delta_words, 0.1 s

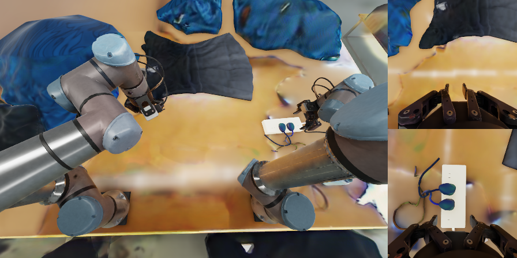R 581 698 340, 0 100 0, -10 0 100, 88. L -174 530 289, 1 100 2, 100 -1 4, 39. Camera 764, 1 92 38, 100 -1 0

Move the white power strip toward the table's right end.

R up 69 tipaway 0 L right 0 close 1
